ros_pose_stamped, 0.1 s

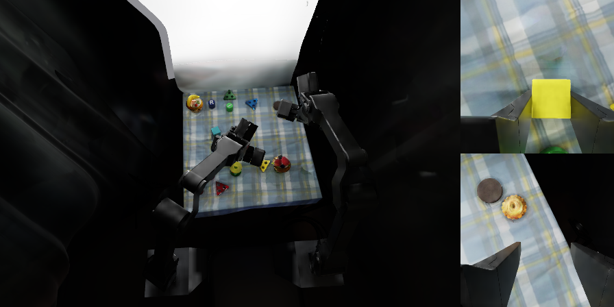R 483 -246 110, 37 -16 -91, -38 -92 0, 47. L 402 -16 29, 38 -16 -91, -39 -92 0, 27. Camera 51 33 875, 38 -1 -93, -5 -100 -1
right_pose: {position: {x: 0.4832, y: -0.2460, z: 0.1103}, orientation: {x: 0.959, y: -0.191, z: 0.203, w: 0.042}}
right_gripper: {position: 0.0468}
left_pose: {position: {x: 0.4023, y: -0.0159, z: 0.0294}, orientation: {x: 0.959, y: -0.194, z: 0.205, w: 0.041}}
left_gripper: {position: 0.0269}

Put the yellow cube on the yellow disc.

right_pose: {position: {x: 0.4831, y: -0.2482, z: 0.1105}, orientation: {x: 0.959, y: -0.193, z: 0.204, w: 0.042}}
right_gripper: {position: 0.0476}
left_pose: {position: {x: 0.4024, y: -0.0158, z: 0.0446}, orientation: {x: 0.958, y: -0.193, z: 0.206, w: 0.041}}
left_gripper: {position: 0.0212}
